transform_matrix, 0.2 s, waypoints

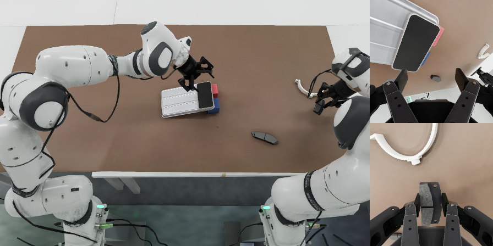R 425 -599 66, 2 26 -97, -50 -83 -23, 39. L 475 -94 140, -12 -59 -80, 52 -72 46, 82. Camera -154 -19 1092, 43 1 -90, 0 -100 -1
right matrix: 0.866 -0.500 0.020 0.425 -0.488 -0.835 0.256 -0.599 -0.111 -0.232 -0.966 0.066; gripper: 0.039
left matrix: 0.845 0.520 -0.123 0.475 0.358 -0.721 -0.593 -0.094 -0.398 0.457 -0.795 0.140; gripper: 0.082

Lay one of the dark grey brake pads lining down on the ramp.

right matrix: 0.712 -0.698 0.074 0.441 -0.623 -0.580 0.526 -0.503 -0.324 -0.421 -0.847 0.091; gripper: 0.000
left matrix: 0.708 0.688 -0.162 0.480 0.357 -0.546 -0.758 -0.104 -0.609 0.478 -0.632 0.154; gripper: 0.081
